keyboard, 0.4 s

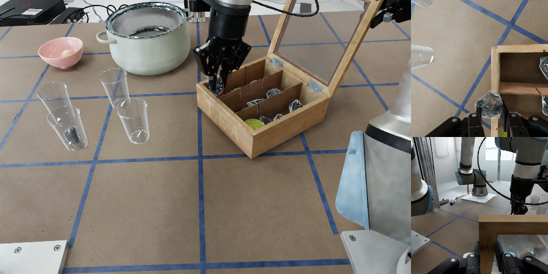R 333 294 621, -80 29 -52, -55 0 84, 24. L 13 409 570, -17 98 -12, 83 21 52, 27. Camera 534, -2 71 70, 100 3 0

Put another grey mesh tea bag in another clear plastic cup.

R> x24 L> a107 r2 s24 i4 l5 x27
